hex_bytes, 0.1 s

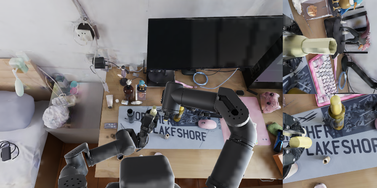R 148 1039 400, 0 100 0, -22 0 -97, 29. L 83 1143 463, 34 44 83, 93 0 -38, 43. Camera 1233, 0 89 46, 100 0 0

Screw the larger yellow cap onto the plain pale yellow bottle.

73779F7668037F7633DC3800800800800800800BDB
